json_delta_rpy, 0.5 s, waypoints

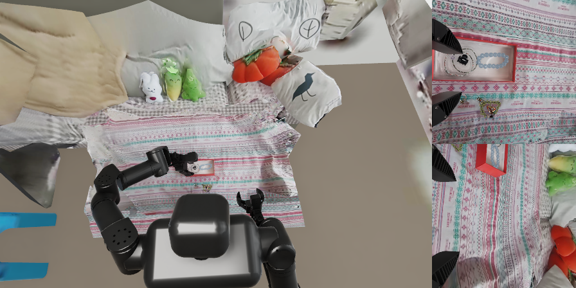R 277 -230 165, 83 12 -54, 14 -99 -1, 94. L 422 81 138, 1 -41 -91, -100 -4 0, 57. Camera 17 -37 1486, 38 -2 -92, -5 -100 0

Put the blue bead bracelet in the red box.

{"left": {"position": {"x": -3.5, "y": 1.9, "z": 1.1}, "rotation": {"roll": -0.7, "pitch": 0.2, "yaw": -0.2}, "grip": 0.64}}
